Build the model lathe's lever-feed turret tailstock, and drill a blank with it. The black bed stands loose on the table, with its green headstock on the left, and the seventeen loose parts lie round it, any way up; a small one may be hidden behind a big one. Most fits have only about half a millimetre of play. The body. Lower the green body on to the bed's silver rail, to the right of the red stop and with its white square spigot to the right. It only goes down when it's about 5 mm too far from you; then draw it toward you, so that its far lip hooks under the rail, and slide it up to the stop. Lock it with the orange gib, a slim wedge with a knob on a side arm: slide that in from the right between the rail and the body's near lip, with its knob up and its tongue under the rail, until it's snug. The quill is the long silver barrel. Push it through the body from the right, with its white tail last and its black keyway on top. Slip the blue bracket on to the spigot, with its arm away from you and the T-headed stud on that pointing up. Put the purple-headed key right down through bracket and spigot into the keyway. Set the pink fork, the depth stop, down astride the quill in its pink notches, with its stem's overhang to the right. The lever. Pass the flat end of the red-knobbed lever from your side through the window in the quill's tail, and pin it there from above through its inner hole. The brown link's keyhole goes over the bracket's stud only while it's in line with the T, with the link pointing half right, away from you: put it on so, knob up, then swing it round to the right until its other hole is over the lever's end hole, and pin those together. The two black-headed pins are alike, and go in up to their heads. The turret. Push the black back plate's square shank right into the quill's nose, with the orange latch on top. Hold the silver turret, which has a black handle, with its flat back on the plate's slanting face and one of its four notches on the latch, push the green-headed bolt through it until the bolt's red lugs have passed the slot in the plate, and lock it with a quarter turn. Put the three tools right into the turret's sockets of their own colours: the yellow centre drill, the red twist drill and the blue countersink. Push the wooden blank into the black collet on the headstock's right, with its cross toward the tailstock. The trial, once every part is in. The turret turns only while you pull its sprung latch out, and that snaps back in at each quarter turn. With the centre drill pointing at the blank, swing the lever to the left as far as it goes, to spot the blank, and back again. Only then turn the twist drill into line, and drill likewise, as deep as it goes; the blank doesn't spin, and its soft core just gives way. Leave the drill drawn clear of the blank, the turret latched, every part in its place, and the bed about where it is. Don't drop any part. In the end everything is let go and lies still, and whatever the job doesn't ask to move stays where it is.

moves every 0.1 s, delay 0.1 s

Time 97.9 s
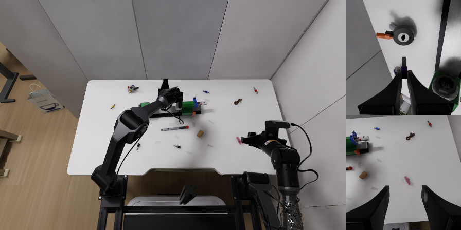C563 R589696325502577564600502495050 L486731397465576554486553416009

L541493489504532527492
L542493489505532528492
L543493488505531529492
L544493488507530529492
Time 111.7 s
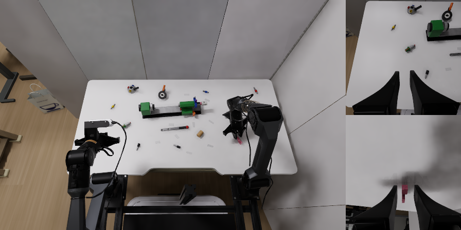C563 R591755343525587458587499549025 L430696324497577564600500506016

R501504496
R501503498
hold
hold
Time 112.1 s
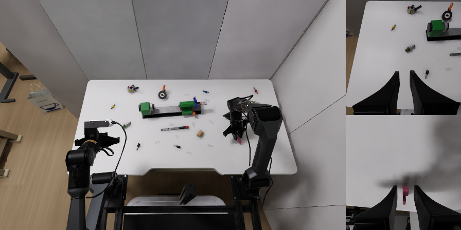C563 R591756342524587457588499548025 L430696324497577564600500506016

hold
hold
R500500500500500500474
R500500500500500500474
R500500500500500500489
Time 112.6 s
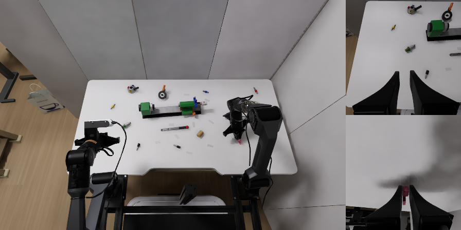C563 R591756342524587457588499548009 L430696324497577564600500506016

R500500500500500500492
R500500500500500500492
R500500500500500500492
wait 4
R499491500
R499482500501501501492
R493477506508503506492
R487475512515505511492
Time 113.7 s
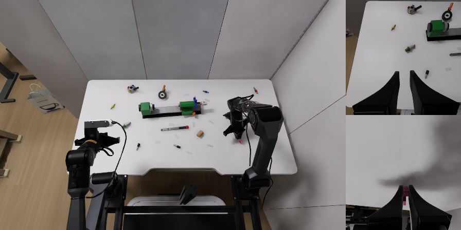C563 R591755342525587457588498547008 L430696324497577564600500506016

R478476519523507516492
R472477525529508519492
R468476530533508520492
R466476533535508520492
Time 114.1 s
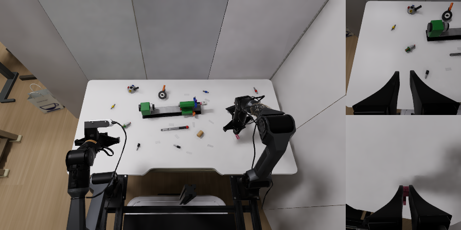C563 R586747346509597476592501540008 L430696324497577564600500506016

R464474537536508518492
R463473539537508517492
R460469544539508515492
R456467546539507514492
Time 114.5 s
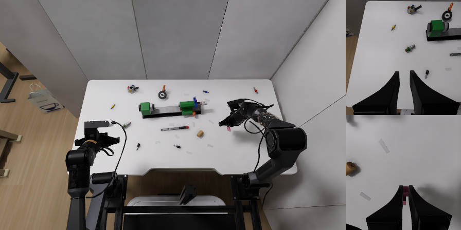C563 R574739357486597518595508531008 L430696324497577564600500506016

R452463550540508511492
R451461552540509509492
R451460552538510506492
R467469537527509503492
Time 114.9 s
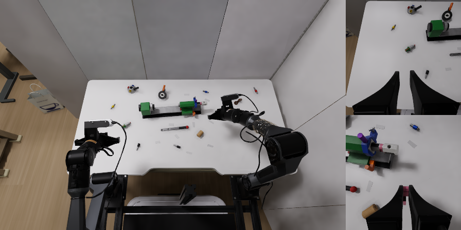C563 R558730372478579557596508527008 L430696324497577564600500506016

R468472537526511500492
R467476538525513498492
R464476541527515498492
R476491529519511499493
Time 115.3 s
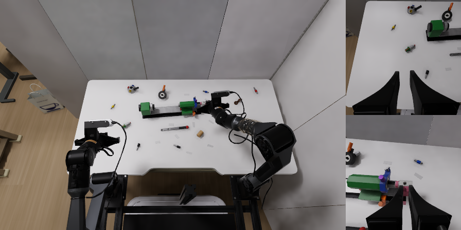C563 R546725384485560579599503516008 L430696324497577564600500506016

R488506516511507500493
R495510508506503501493
R496507505504501501493
R496500504504499501493
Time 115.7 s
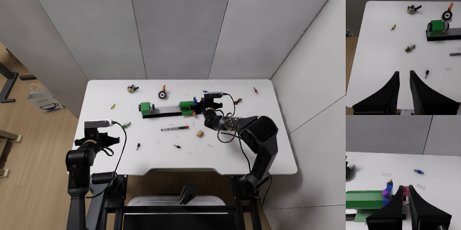C563 R542728389493551586600500508008 L430696324497577564600500506016

R496496502503499500493
R497495502
R498495502
R498494502
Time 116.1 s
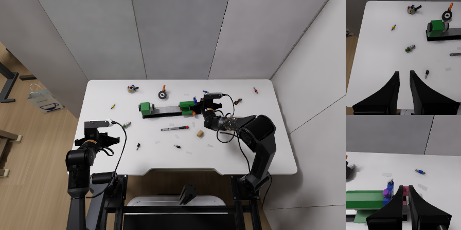C563 R542729389492550586600501509008 L430696324497577564600500506016

R498494502
R498495502
R498496501
R498497501
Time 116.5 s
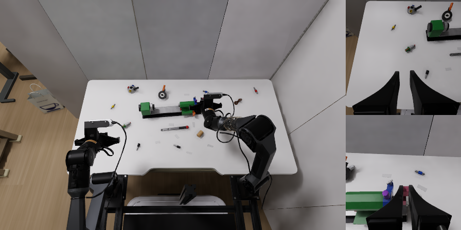C563 R542728389492549587600500509008 L430696324497577564600500506016

R498497501
R499498501
R499498501
R499498501
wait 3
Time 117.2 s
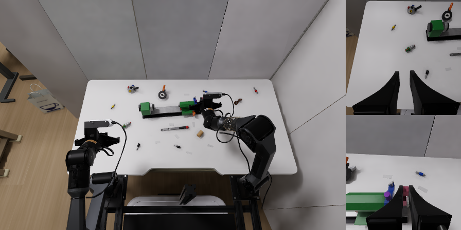C563 R541728389492549587600500509008 L430696324497577564600500506016

hold
R501501499
R501501498
R501503498
R501505498
R501505498
R501506498
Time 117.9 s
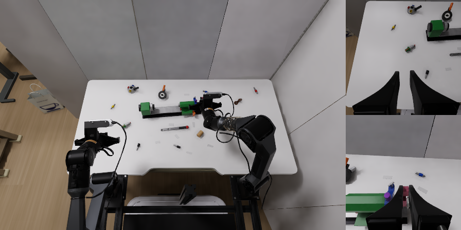C563 R541727390492548587600500509008 L430696324497577564600500506016

R501507498
R501507498
R501506497
R502505497
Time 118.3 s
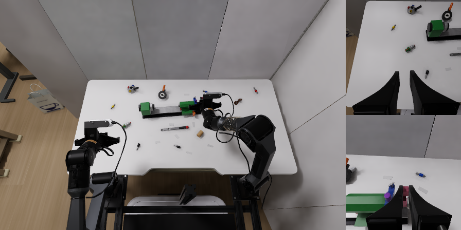C563 R541728390492548587600500509008 L430696324497577564600500506016

R502505498
R501504499
R501502500
hold
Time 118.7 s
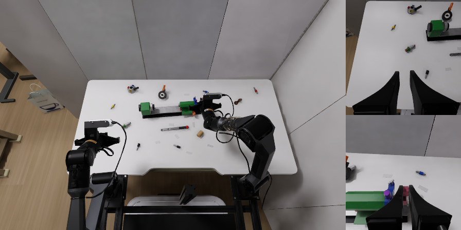C563 R541729389492549587600500509008 L430696324497577564600500506016

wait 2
R501501500
R501502500
R501503500
R500504500
R500506500
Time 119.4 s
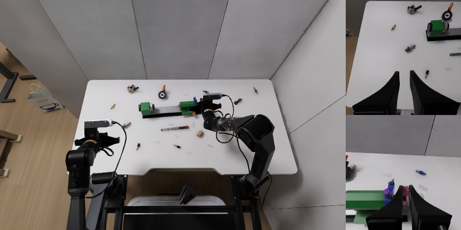C563 R541730389492549587600500509008 L430696324497577564600500506016

R500507500
R500506500
R500507499
R500508500
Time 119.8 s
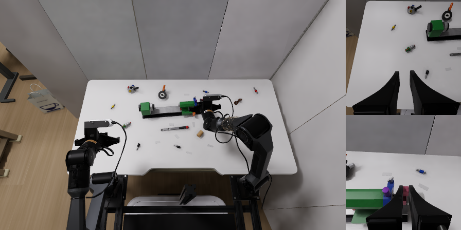C563 R541731389492549587600500509008 L430696324497577564600500506016

R500506500
R500506500
R500505500
R500505500
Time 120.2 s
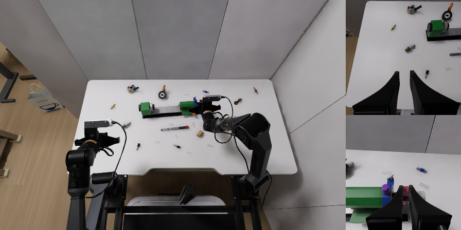C563 R541733389492549587600500510008 L430696324497577564600500506016

R500504500
R500503500
R501503499
R501503499
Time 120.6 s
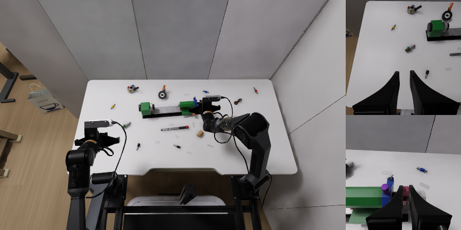C563 R541734389492548587600500509008 L430696324497577564600500506016

R500503499
R500503499
R500503499
R500502499
R500502499
R500502499
R500502500
R500502500
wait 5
R500501500499500500515
R500501499499500500515
R500501499499500500511
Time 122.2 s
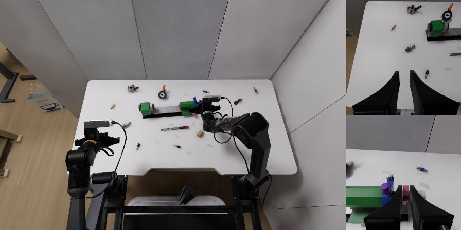C563 R541735389492549587600500510016 L430696324497577564600500506016

R501494502
R501492502
R501493502
R501493502
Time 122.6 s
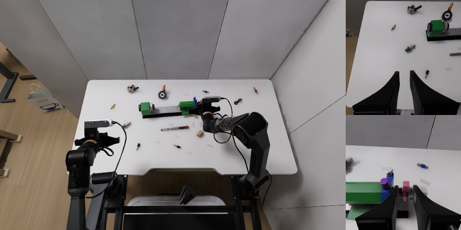C563 R541736388492551586600500510022 L430696324497577564600500506016

R501494502
R501496502
R500498501
hold
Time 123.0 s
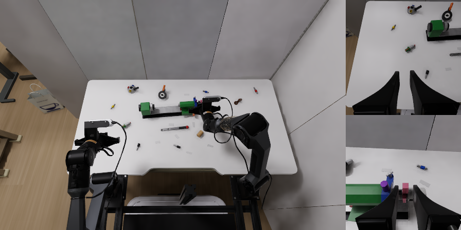C563 R541735389492550586600500510022 L430696324497577564600500506016

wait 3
R500494492
R500490484
R496493477495493499500
R489499474490486497500
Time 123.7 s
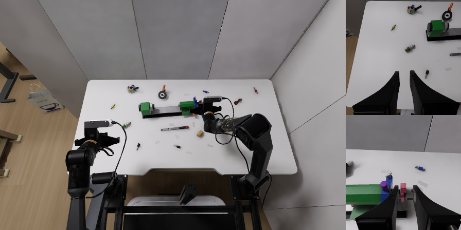C563 R542732387492549587600500509022 L430696324496577564600500506016

R481508472483476493500
R476514471479469489500
R477517472478465486526
R476516473479464485526
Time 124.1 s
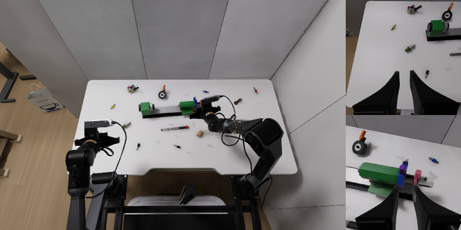C563 R538732379478561576596498529022 L430696324497577564600500506016

R478514475481464483512
R480513476482464482500
R482513477484465480500
R484516477484465479500
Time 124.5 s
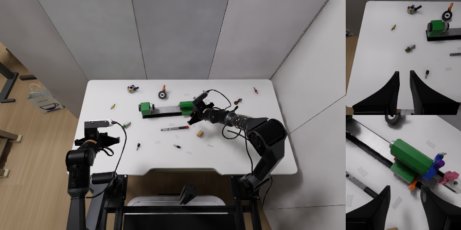C563 R529736371464581547572493569047 L430696324496577564600500506016

R486518476485465477500
R486517475486464476500
R486516475487464475500
R488515476487465474500
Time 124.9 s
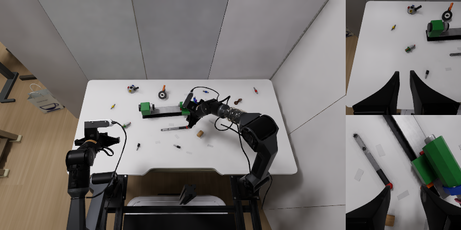C563 R524739367469592525544491589047 L430696324496577564600500506016

R490514478489470475500
R493512480490473477500
R496510483492479481500
R498509486494483484500
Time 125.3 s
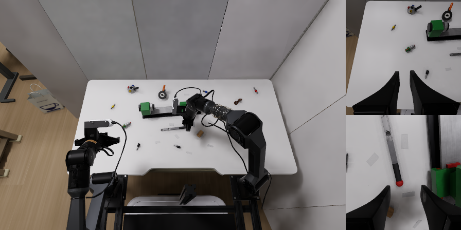C563 R519742361490599506505495600047 L430696324496577564600500506016

R500507489496488487500
R501506491496492490500
R502504493497495493500
R504504494497497495500
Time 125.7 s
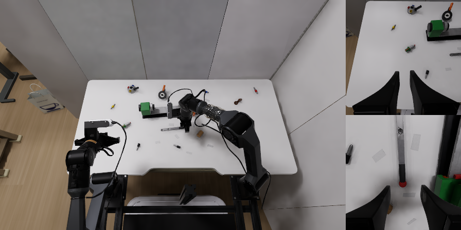C563 R517743359500600503491497600047 L430696324496577564600500506016

R503504495498498496500
R503504496498499497500
R503504496498499497500
R502503496
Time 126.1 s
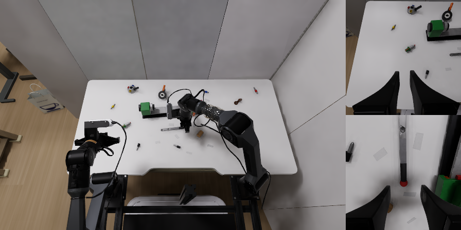C563 R518744359502600502490498599047 L430696324496577564600500506016

R501501497
hold
hold
hold
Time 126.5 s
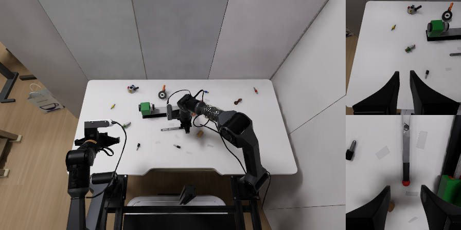C563 R518744358504600501489500599047 L430696324496577564600500506016

hold
R499504501500500500482
R497508501501501500482
R495515502501501500491
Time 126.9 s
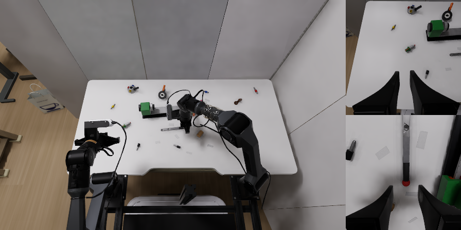C563 R518745358504600500489500599034 L430696324496577564600500506016

R493519502
R494523502
R496524503
R498521503
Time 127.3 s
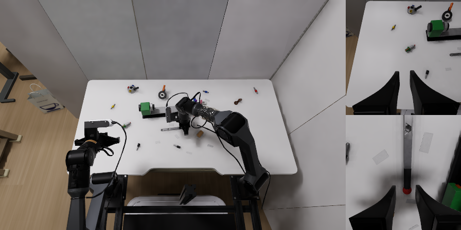C563 R517751358505600500489500599030 L430696324496577564600500506016

R500518501
R501514500
R501510500
R501507500
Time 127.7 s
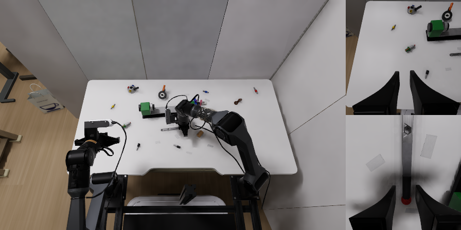C563 R517756358505600501488500599030 L430696324496577564600500506016

R501504500
R501503500
R502503500
R502503500
